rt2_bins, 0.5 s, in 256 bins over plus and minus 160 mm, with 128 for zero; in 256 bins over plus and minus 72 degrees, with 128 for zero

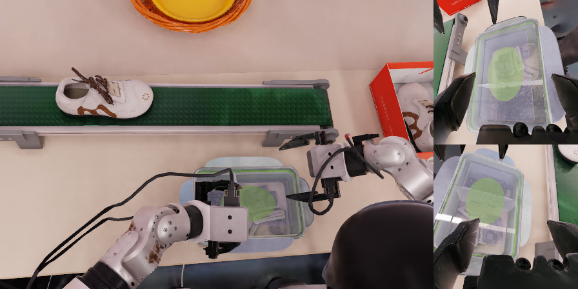R 266 -29 130, 6 79 -61, 96 12 26, 77. L 194 65 120, 26 -76 -60, -92 -1 -39, 81. Camera -3 195 852, 40 -13 -91, -4 -99 12

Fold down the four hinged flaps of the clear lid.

0 134 152 110 122 168 121 0 128 124 124 128 133 129 0
